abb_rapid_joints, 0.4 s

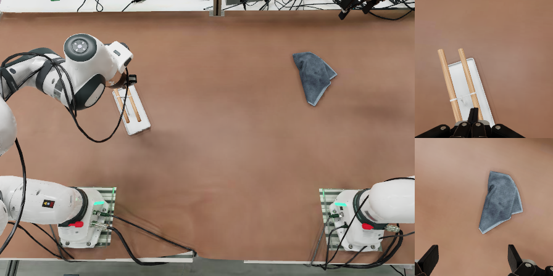R joints 1 3 7 -97 6 99 -13, 569 -420 402, -2 10 -99, 34 -93 -10, 89. L joints -7 -24 -20 -153 5 142 -38, 413 345 242, 30 8 -95, 12 -99 -4, 1. Camera -54 27 1029, 32 2 -95, 1 -100 -1
T_ROB_R: MoveAbsJ [0.7,3.2,7.4,-96.7,6.1,99.2,-13.0], vmax, fine, tool0;
T_ROB_R: g_MoveTo 88.6;
T_ROB_L: MoveAbsJ [-7.3,-24.1,-19.8,-152.6,5.0,141.7,-38.2], vmax, fine, tool0;
T_ROB_L: g_MoveTo 0.7;

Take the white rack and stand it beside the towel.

T_ROB_R: MoveAbsJ [0.7,3.8,7.4,-95.6,6.0,98.8,-13.2], vmax, fine, tool0;
T_ROB_L: MoveAbsJ [-6.8,-29.1,-19.8,-160.0,3.5,142.9,-46.7], vmax, fine, tool0;
T_ROB_L: g_MoveTo 40.2;
